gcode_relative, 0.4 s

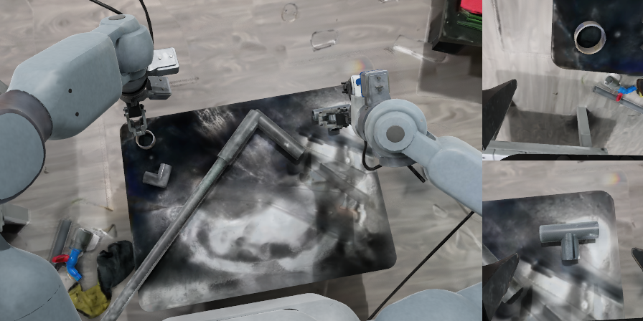R 441 -294 393, 41 -1 -91, -2 -100 0, 100. L 510 166 396, -2 18 -98, -99 -11 0, 101. Camera 145 -13 1381, 22 -4 -97, -17 -99 0

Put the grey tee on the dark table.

T1 G91 G1 X0.1 Y-2.4 Z-0.4 A-0.1 B-0.1 C-0.2 S101.2
T2 G91 G1 X0.0 Y0.0 Z0.0 A0.0 B0.0 C0.0 S101.4
